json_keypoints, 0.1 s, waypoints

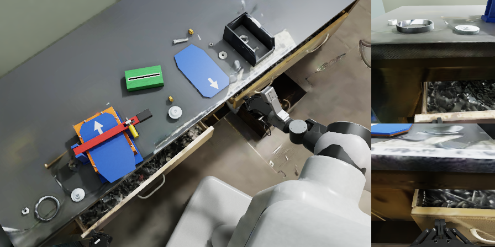R 215 -507 -118, 85 -30 -44, -34 -94 0, 0. L 455 214 -119, 85 -30 -42, -33 -94 0, 0. Camera 193 22 965, 16 -28 -95, -87 -49 0
{"right": {"points": [113.5, -471.0, -65.7, 218.5, -498.1, -118.0, 211.8, -516.9, -118.1]}, "left": {"points": [352.2, 250.9, -67.9, 451.2, 205.1, -118.8, 457.9, 223.9, -118.8]}}

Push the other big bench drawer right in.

{"right": {"points": [127.2, -475.0, -64.0, 232.8, -501.9, -115.1, 226.2, -520.7, -115.0]}, "left": {"points": [372.9, 241.8, -66.5, 472.3, 196.2, -116.9, 478.9, 215.0, -116.9]}}
